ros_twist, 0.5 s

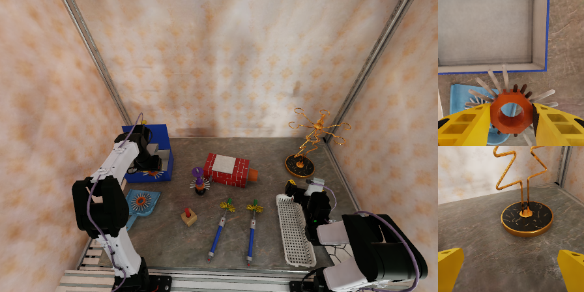R 368 -316 109, 96 -12 -25, -16 -98 -13, 93. L 409 348 145, 25 3 -97, 6 -100 -1, 39. Camera -86 24 823, 69 3 -72, 4 -100 -1

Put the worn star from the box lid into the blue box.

right_twist: {linear: {x: 0.000, y: 0.000, z: 0.000}, angular: {x: 0.00, y: 0.00, z: 0.00}}
right_gripper: {position: 0.093}
left_twist: {linear: {x: 0.086, y: 0.085, z: -0.009}, angular: {x: 0.00, y: -0.02, z: 0.19}}
left_gripper: {position: 0.029}
